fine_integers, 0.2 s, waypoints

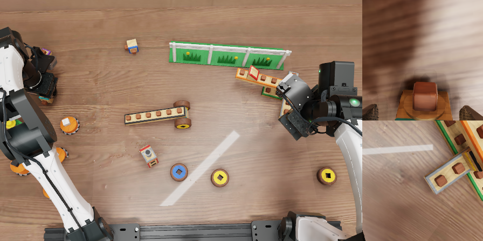R 294 -262 167, 36 4 -93, 62 -76 20, 78. L 430 453 24, 1 1 -100, -22 -98 -1, 54. Camera 20 38 903, 33 -1 -94, -2 -100 0
29413,-26173,16695,28121,10568,5456,7777,42978,45320,2446,-31110,3442,-196,5444

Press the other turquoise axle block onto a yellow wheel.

29392,-26190,16674,28132,10612,5396,7780,42369,44935,1846,-31213,3455,75,4582
